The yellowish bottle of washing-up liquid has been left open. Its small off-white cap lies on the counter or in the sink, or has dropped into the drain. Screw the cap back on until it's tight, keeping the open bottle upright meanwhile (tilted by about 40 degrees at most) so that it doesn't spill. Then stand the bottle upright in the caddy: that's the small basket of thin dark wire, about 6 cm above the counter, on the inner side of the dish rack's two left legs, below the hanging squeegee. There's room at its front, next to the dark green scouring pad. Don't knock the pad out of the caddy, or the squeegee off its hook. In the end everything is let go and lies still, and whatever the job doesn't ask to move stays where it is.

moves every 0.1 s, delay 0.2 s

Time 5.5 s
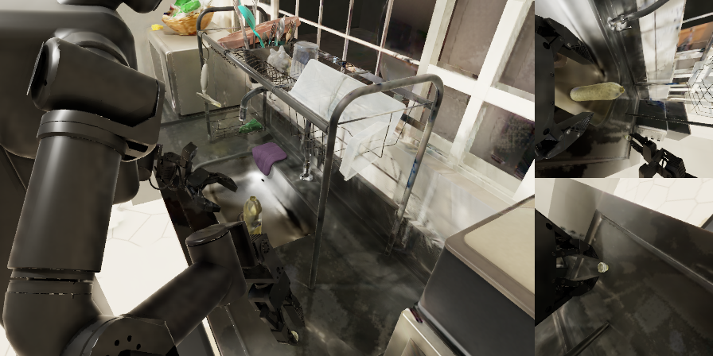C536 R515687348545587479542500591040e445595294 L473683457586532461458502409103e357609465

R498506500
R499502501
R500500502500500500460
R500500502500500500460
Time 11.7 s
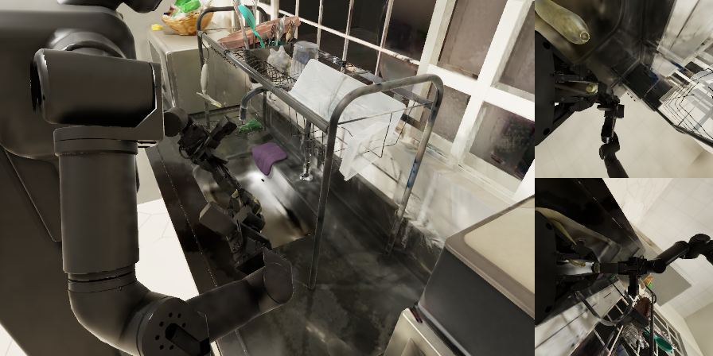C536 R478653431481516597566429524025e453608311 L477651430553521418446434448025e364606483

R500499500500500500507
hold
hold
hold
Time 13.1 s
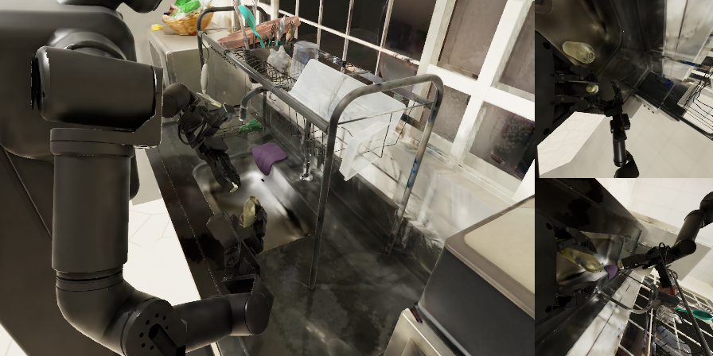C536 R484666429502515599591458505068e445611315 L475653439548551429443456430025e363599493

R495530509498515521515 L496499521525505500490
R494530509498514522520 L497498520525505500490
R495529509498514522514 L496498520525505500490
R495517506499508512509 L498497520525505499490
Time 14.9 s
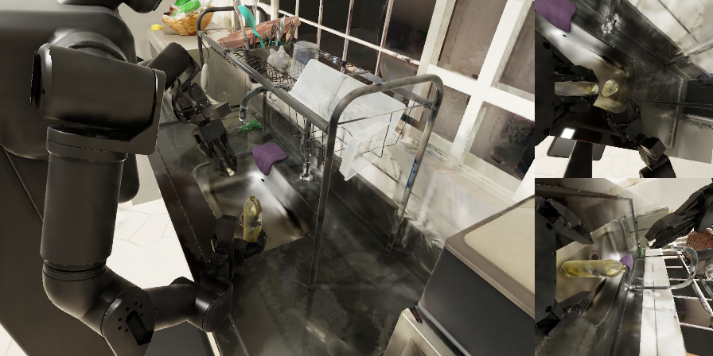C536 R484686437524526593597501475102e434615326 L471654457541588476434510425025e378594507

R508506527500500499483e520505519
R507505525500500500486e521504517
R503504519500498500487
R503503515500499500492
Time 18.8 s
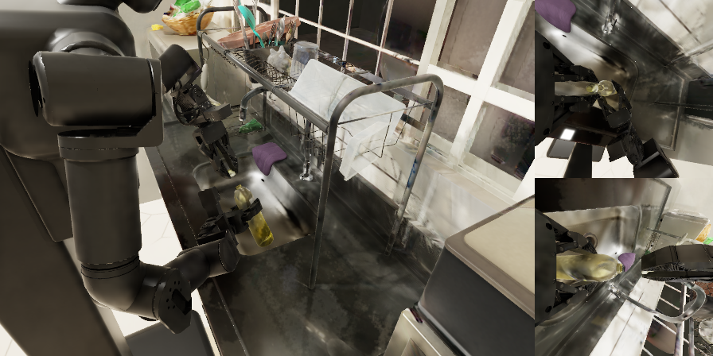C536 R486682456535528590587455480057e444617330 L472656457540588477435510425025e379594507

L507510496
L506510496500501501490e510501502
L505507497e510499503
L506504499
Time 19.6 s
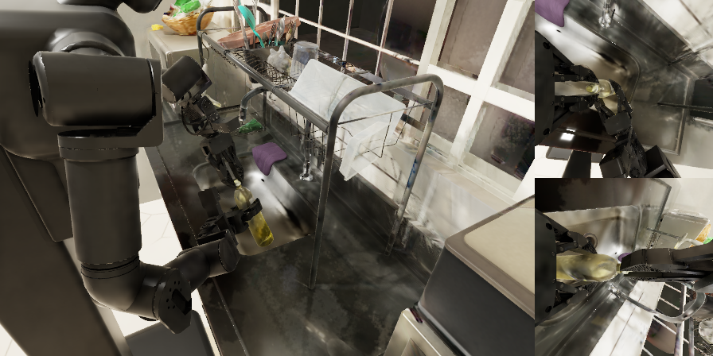C536 R486682456535528590587455480057e444617330 L476663455539589477434510426025e384596507

L502504499
L501502500
hold
hold
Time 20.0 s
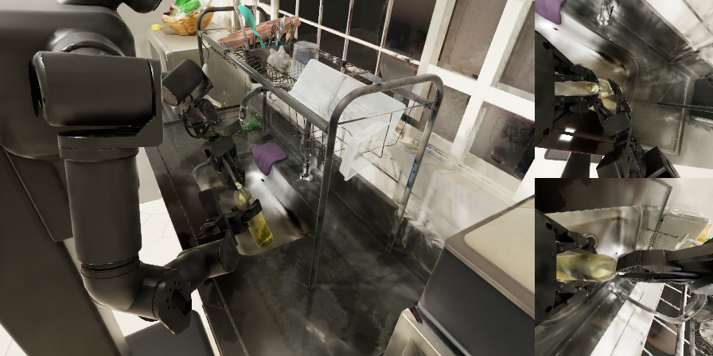C536 R486683456535528589587455481057e444617330 L477665454539589476434509426025e385596507

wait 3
L501500500505510498490
L501500500509521495490
R498499501 L499500502511526494490
R498499501 L498500503512526494490
R498499501 L499500503512525494490
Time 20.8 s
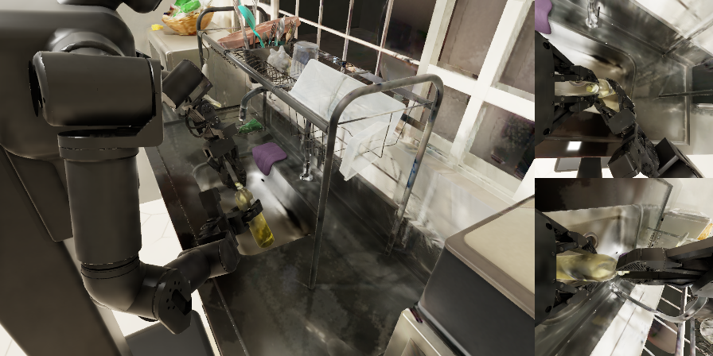C536 R487683455535528589587454480057e444617330 L477665454539589476421519441025e387590512

L500501502512525494490
L500502502511525494490
L500501502511524494490
L500501502511524494490
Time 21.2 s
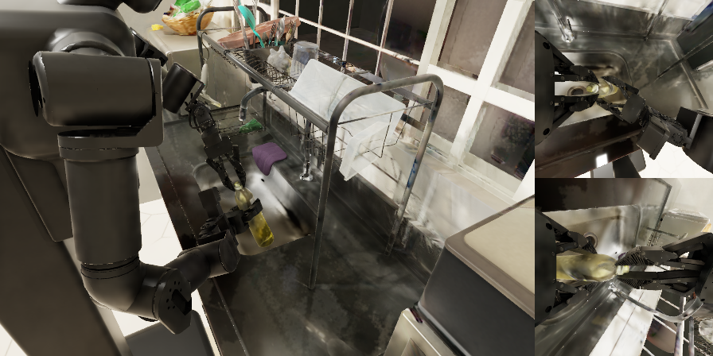C536 R486682456535528589587455480057e444617330 L477665454539589476408534479025e390581518

L501501502511524493490
L501501502511524493490
L501500502512525494490
L501500502512525494490
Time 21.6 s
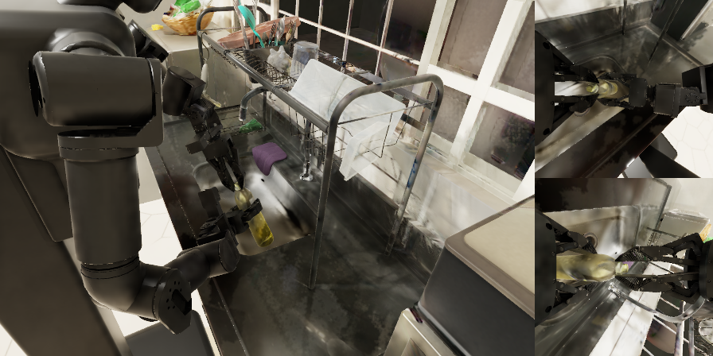C536 R486682456535528590587455480057e444617330 L477665454539589476412544519025e391576521

L501499502511524493490
L502500502511524493490
L502501502511524494490
L503500502511524494490
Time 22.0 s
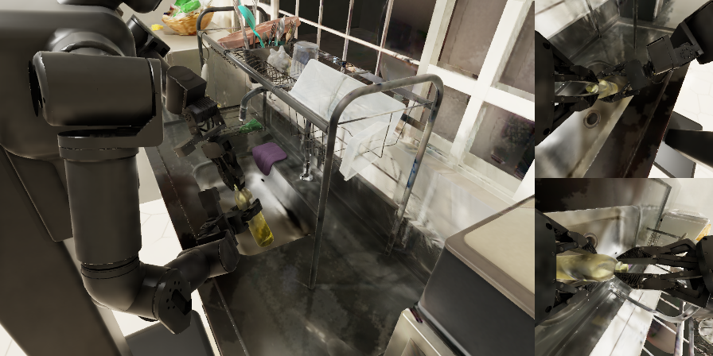C536 R486682456535528590587455480057e444617330 L476665454539589476431545556025e392573522

L503499501511524493490
L503499501511524493490e507500500
L503500501511524494490
L504502500510524494490
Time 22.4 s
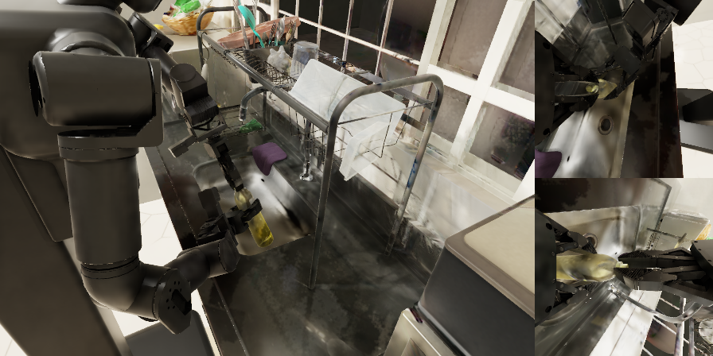C536 R486682456535528590587455480057e444617330 L476665454539589476461539584024e395571523

L504501500511525493490
L504499501511525493490
R500498501 L500500500500500500490
L500500500500500500490
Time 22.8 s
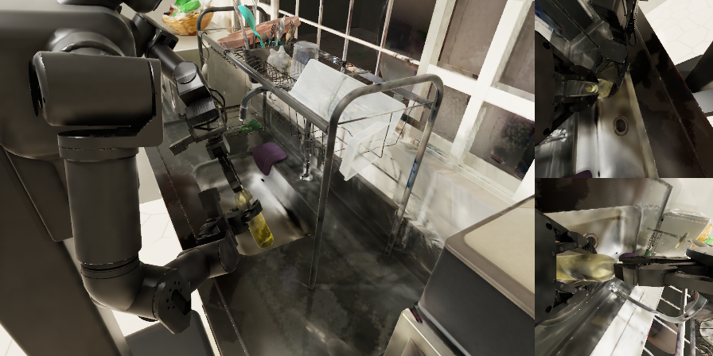C536 R486683456535528589587455480057e444617330 L476666454538589476503525597025e399571523

L499501500503506498490
L501500500502503499490
hold
hold
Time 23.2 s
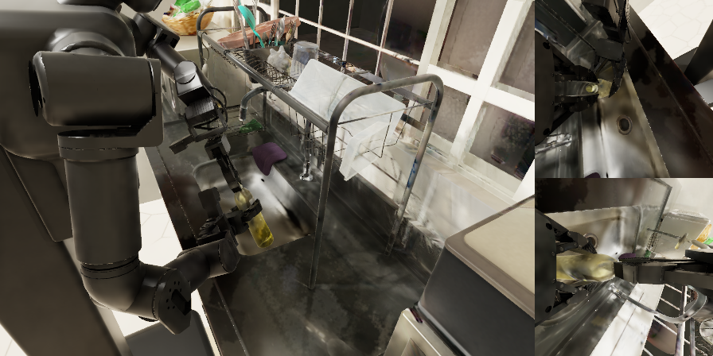C536 R486683456535528589587455481057e444617330 L476666454538589476503525597025e400570523

L501500500504509498490
L500500500508518495490
L501500499505512497490
L501500499501503499490
hold
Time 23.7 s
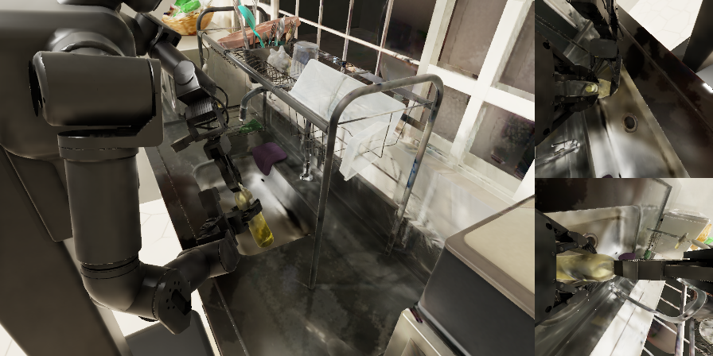C536 R486682456535528589587455480057e444617330 L476666454538589476518518597025e401570523

hold
hold
L500500499500500500521
L500500499500500500521
L495490502497493501518
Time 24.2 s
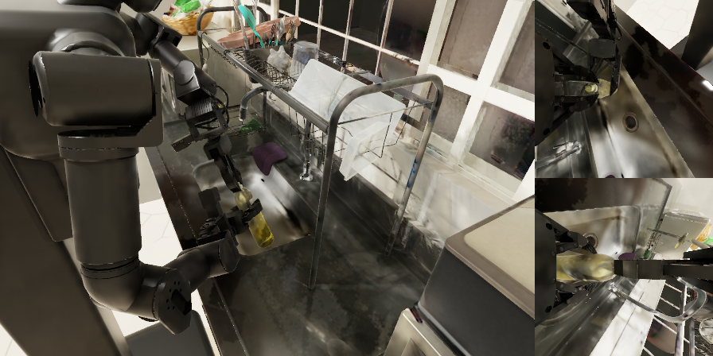C536 R486682456535528589587455480057e444617330 L476666454538589476519518597025e401569523

R501503498 L491479506493487503508
R503505496 L488482507487480502500
R503505497 L490490508484475500500
R502503498e507499498 L483500506481472502500
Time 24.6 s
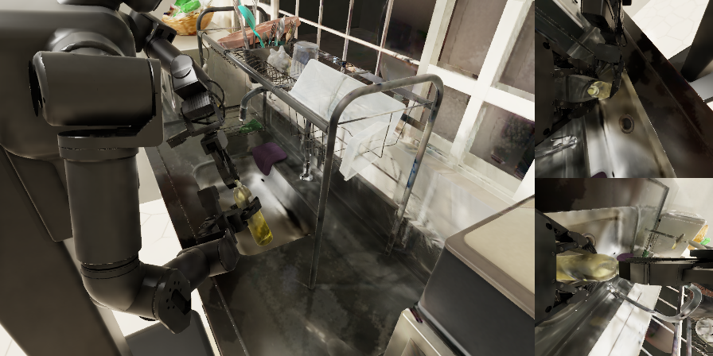C536 R485681457534527590587455481057e444617330 L474661455540588474506526596044e396567524

R502502498e508499497 L482503504479471502500
R500492496501498503490 L481506503478470502500
R500483493503497506490 L481508503477470502500
R502479490504498507490 L480508501476471502500
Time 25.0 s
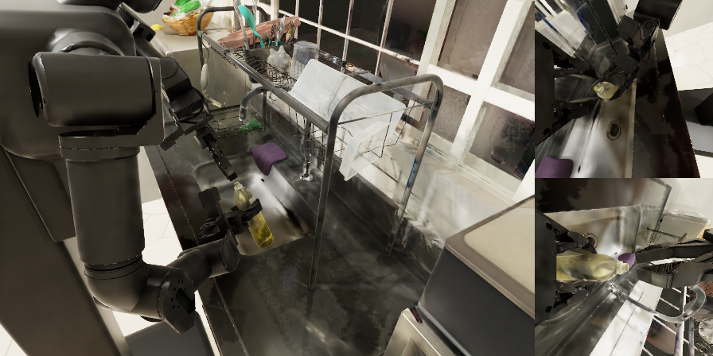C536 R486681456534528590588456481057e446616329 L472658458553579469469553579044e381563524

R501480490503498507490 L480508501475472503500
R499480491503497507490 L482508500474473503500
R500481490503498508490 L485507500473474502500
R499480491503498507490 L485507500472476502508
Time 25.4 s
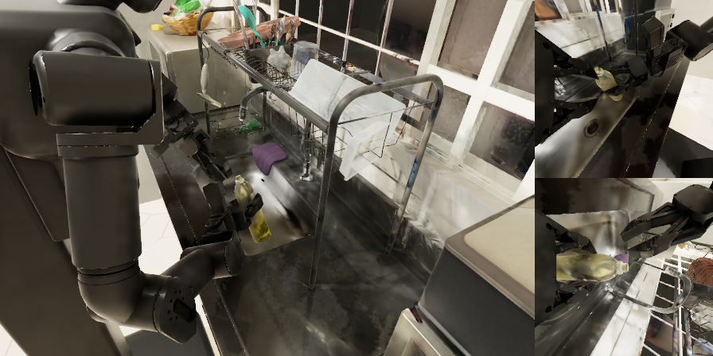C536 R486673453527526593592466483057e447614323 L467660459566567467443574535044e372562522

R497480492503498507490 L486508501472476502508
R495480494503498507490 L487507500471478501511
R494480495503497507490 L487507497469479501508
R492480497503497507490 L489507498469480500510
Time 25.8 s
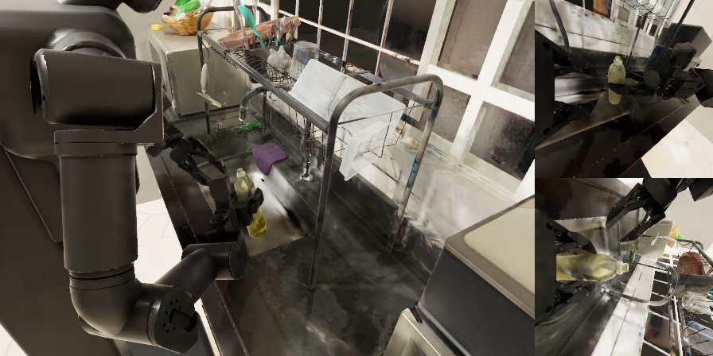C536 R485664450521524595596476485057e447612317 L462661460578553468439576479051e370563521

R492480497503498506490e494495491 L489506495469481499507
R489479499502498506490e491496492 L487505492468483499512e500529489
R488480500502499507490 L486504489468484498510e499535485
R486477502503498507490 L484503485469485495523
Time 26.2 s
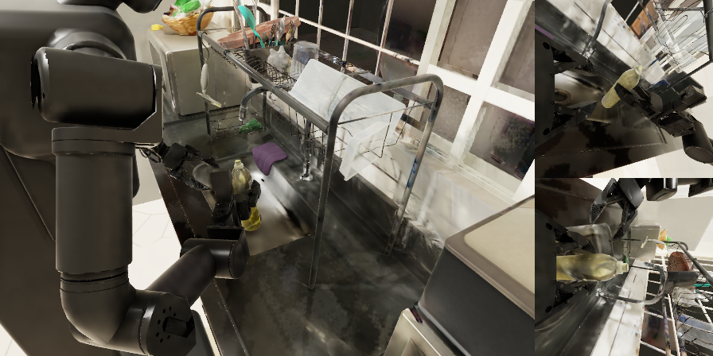C536 R482656449515521597598485489057e446610313 L459661459588537471454555431062e372571519

R485479502502498506490 L485501478469487493519
R485478503502498506490 L486498474468489491529
R484478503503498507490 L486496472469490489521
R491488501502499504490 L491500480482495494514
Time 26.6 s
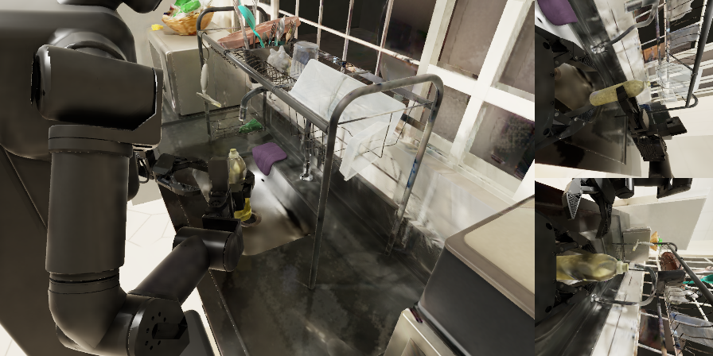C536 R477646450510519598599493491057e444608310 L454659454596515478476520405085e373586511

R496498499 L497504489495499499505
R498502499
R498502500
R498501500
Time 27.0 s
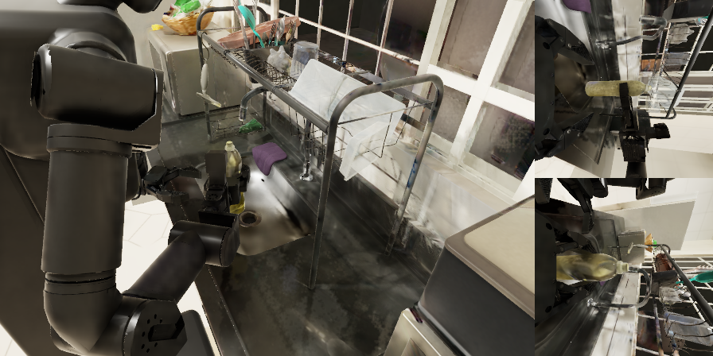C536 R474642451509517598600497492057e443607309 L451659449598503483483501402103e374598502

R498501499
R498501500
hold
hold
hold
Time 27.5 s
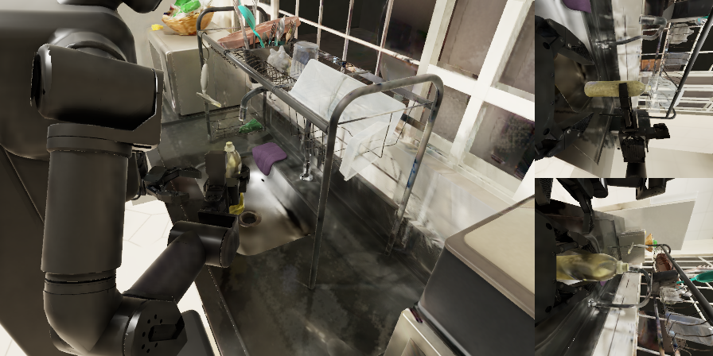C536 R474642451508517598600498492057e444607309 L451659448598503483483500402103e375598502

hold
L521501496499500500500
L542503492498500499500
L550500490498500497500
L548501490498500497500
L541500492499500498482
